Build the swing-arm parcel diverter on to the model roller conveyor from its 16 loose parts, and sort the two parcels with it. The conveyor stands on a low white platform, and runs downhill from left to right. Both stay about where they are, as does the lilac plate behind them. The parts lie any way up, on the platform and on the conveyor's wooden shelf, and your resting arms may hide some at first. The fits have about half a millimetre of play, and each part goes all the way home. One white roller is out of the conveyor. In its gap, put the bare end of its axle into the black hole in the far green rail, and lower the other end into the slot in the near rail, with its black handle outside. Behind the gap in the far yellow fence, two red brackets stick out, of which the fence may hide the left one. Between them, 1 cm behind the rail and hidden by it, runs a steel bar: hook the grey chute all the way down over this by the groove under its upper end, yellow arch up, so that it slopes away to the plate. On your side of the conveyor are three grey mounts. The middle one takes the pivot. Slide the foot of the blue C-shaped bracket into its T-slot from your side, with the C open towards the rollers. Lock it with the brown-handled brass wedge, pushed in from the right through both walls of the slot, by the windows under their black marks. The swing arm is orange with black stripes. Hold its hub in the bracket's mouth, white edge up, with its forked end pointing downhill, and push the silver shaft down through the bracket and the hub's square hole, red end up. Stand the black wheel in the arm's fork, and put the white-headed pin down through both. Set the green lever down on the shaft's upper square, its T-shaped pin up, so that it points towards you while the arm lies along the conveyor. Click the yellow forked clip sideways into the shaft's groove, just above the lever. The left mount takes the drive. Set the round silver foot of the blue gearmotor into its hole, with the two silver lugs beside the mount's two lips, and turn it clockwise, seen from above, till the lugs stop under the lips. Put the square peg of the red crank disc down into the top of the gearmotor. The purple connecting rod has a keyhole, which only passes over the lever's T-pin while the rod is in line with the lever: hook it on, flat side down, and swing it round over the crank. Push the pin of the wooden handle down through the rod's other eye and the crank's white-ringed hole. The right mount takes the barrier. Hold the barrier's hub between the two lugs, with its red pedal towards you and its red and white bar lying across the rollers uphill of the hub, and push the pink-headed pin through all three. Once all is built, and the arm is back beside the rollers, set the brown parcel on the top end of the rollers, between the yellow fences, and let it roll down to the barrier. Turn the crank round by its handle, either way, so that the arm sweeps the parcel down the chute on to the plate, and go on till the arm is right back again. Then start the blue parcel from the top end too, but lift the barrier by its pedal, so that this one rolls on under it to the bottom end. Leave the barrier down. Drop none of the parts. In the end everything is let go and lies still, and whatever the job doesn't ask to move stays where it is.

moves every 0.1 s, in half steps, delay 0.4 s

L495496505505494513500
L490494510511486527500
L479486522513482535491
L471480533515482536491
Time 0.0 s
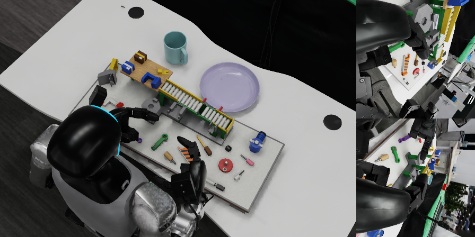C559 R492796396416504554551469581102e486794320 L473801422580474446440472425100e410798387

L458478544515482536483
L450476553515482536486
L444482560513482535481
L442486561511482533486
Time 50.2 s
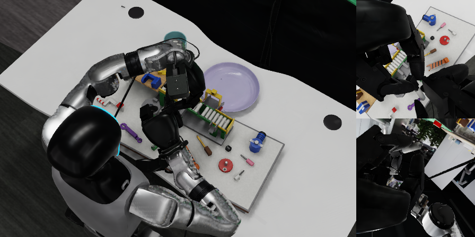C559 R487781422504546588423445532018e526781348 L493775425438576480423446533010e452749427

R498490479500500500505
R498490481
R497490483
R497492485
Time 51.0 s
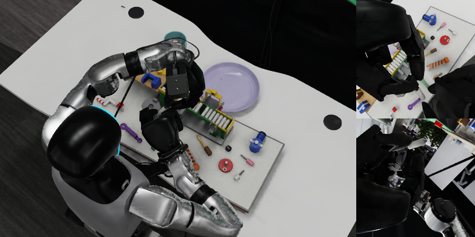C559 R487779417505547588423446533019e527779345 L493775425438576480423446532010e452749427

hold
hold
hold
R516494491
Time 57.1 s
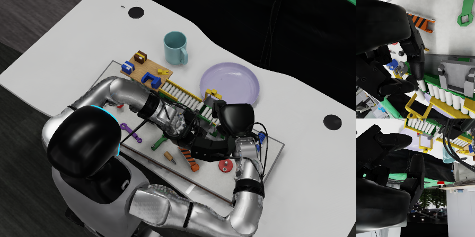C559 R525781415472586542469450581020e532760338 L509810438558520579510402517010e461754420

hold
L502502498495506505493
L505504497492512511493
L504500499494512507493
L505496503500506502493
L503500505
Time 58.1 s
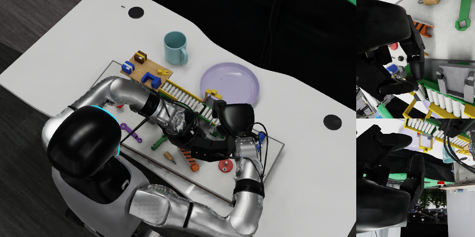C559 R525781415472586542469450581020e532760338 L509812437560527576516404521010e462754420

L499510504
L500508508
L501508506
L499506504
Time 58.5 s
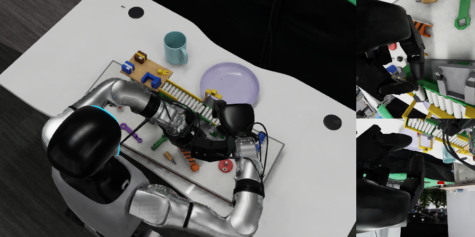C559 R525781415472586542469450581020e532760338 L510814437561526575516403521010e463754419

hold
hold
hold
L501502504502502500493
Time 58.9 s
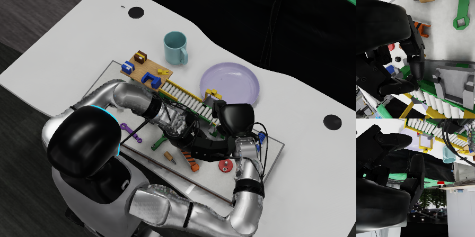C559 R525781415472586542469450581020e532760338 L510815438560525576515403521010e463755419

L504502509
L504504509504504499493
L502504509507502497493
L501502504507502497493
hold
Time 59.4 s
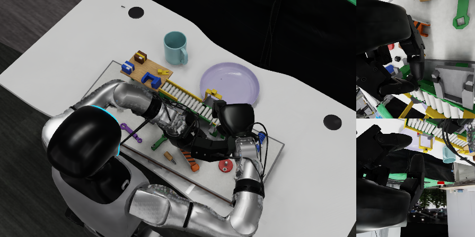C559 R525781415472586542469450581020e532760338 L510815438561525576515403520010e463755418

hold
hold
hold
L500506502509500496493
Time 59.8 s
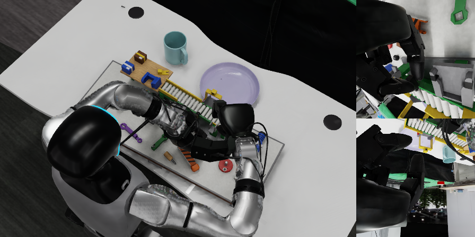C559 R525781415472586542469450581020e532760338 L511815439562522576514403518010e463756418

L500512502517500489493
L500516502519500488494
L500516500519500488494
L500512502516500491493
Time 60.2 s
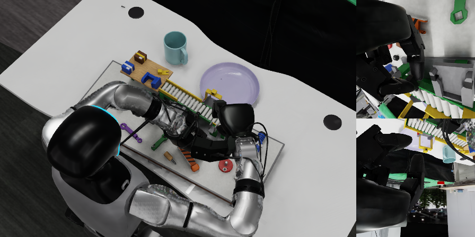C559 R525781415472586542469450581020e532760338 L511816439562520576513402515010e463757418

L500506502509500496493e508504491
Le508496493
hold
hold
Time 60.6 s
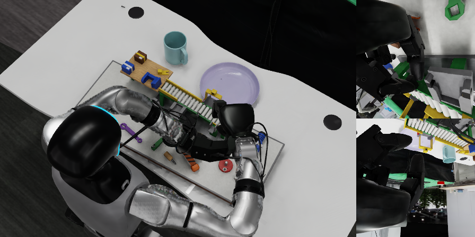C559 R525781415472586542469450581020e532760338 L511818439563506578505400503010e464760417

hold
hold
hold
L500502502498500500516
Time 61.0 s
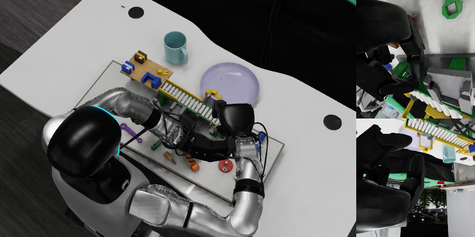C559 R525781415472586542469450581020e532760338 L511818439563504577505400501010e464761416

L500502502498500500516
L489502502496498499512
L481502502498498502508
L465500501498500502506
L455498501500500500505
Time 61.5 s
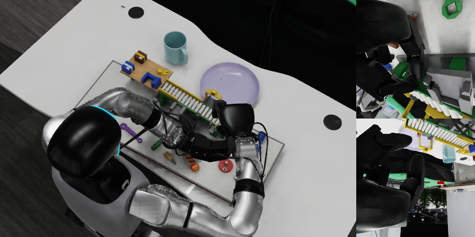C559 R525781415472586542469450581020e532760338 L511818439564504577505400502013e464760417

L465492501488498491505
L484488497474496480505
L497476495465492474505
L496472499464490476505e470470524
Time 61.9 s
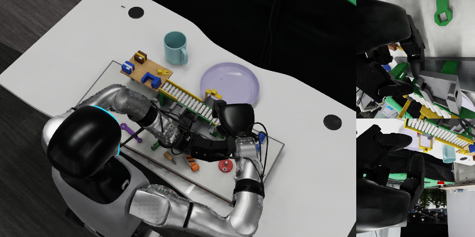C559 R525781415472586542469450581020e532760338 L505819440563505578505400503016e461759420

L498464500466490477505e471466522
L503460496465490472505
L509448498466488468505
L516436499466486466500
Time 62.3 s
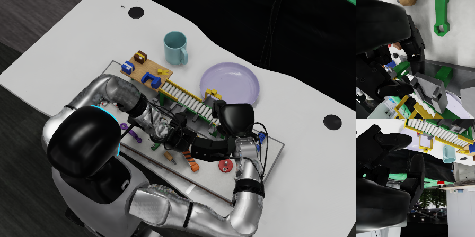C559 R525781415472586542469450581020e532760338 L502817441561512579493402520017e455756425

L522428503467484464500
L516440493463488470500
L514442491463486470505
L516438491465486470505
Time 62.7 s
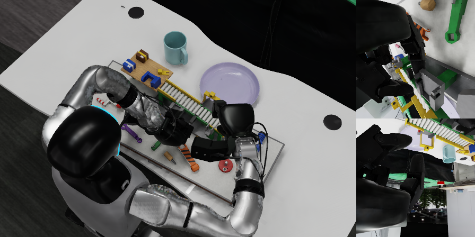C559 R525781415472586542469450581020e532760338 L501810442556519581476411538020e448752429

L518438492463484470505
L520438494464484468505
L520440494466482468505
L520442494466482468505
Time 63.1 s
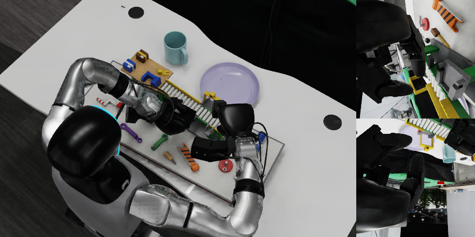C559 R525781415472586542469450581020e532760338 L501802442552528581459425552021e442748432

L520446494465482470505
L519448496465482470505
L519448496465480470506
L517450497465478470505
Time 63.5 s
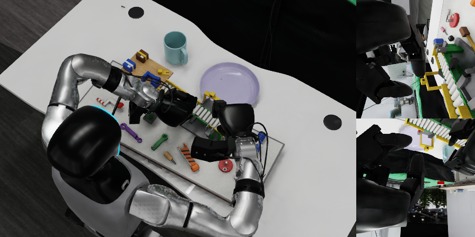C559 R525781415472586542469450581020e532760338 L502795443548534581444441558023e438746432

L517454497466478468506
L518456500466478468506
L518458500466476468506
L518460500467476471506
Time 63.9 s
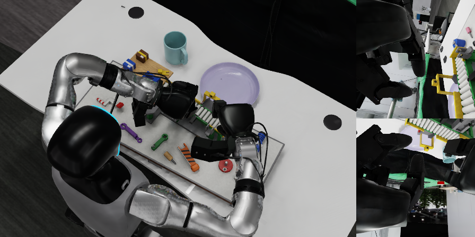C559 R525781415472586542469450581020e532760338 L504789443543545579428464559025e435747433

L515466499478484479505
L511472496488494487505
L509480494496500491505
L508482493497500493505
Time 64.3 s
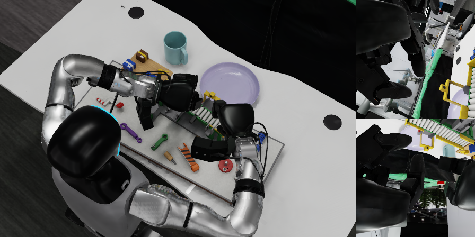C559 R525781415472586542469450581020e532760338 L506785443538554575416487552026e433749433

L507480495499500494500
L508482493499500494500
L507484497
L504488499
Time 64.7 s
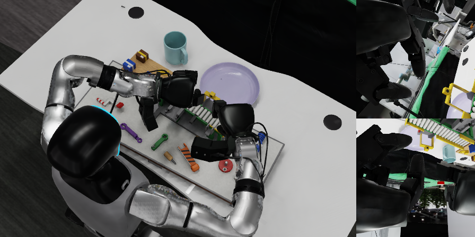C559 R525781415472586542469450581020e532760338 L506784444538556574414492550027e433749433

L502494498
hold
hold
hold
